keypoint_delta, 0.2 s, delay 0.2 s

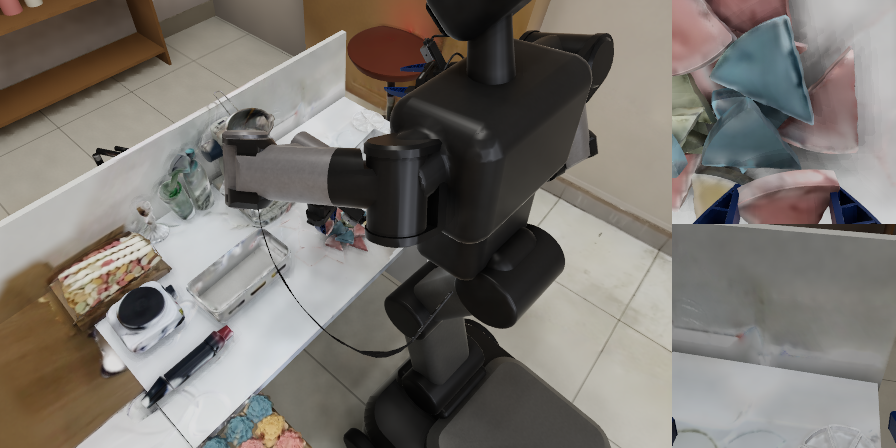R 176 756 1154, -82 30 48, 50 -3 87, 102. L -24 965 786, 6 99 9, -49 11 -86, 40. Camera 1011, 0 77 63, 100 0 0

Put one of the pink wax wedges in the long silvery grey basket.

L514433511486496481482509473
